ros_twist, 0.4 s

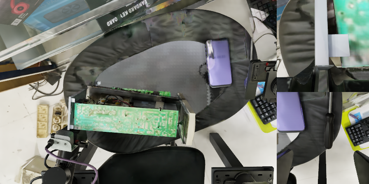R 368 -305 138, 33 0 -94, 2 -100 1, 86. L 265 222 67, 89 -19 -41, -18 -98 6, 10. Camera 467 -13 784, -18 7 -98, -5 -100 -6

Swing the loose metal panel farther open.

right_twist: {linear: {x: 0.000, y: 0.000, z: 0.000}, angular: {x: 0.00, y: 0.00, z: 0.00}}
right_gripper: {position: 0.087}
left_twist: {linear: {x: -0.020, y: 0.004, z: -0.042}, angular: {x: 0.10, y: 0.13, z: -0.05}}
left_gripper: {position: 0.000}
